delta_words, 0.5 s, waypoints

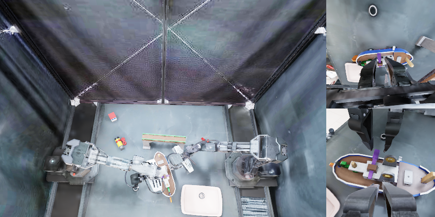R 62 1141 206, -63 69 -35, -48 1 87, 4. L -14 1146 157, 4 100 3, -27 -2 96, 26. Camera 1251, 1 90 44, 100 -1 0

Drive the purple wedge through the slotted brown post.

R right 6 up 6 away 2 tipaway 0 open 1 L right 3 up 12 near 2 tipright 1 open 1
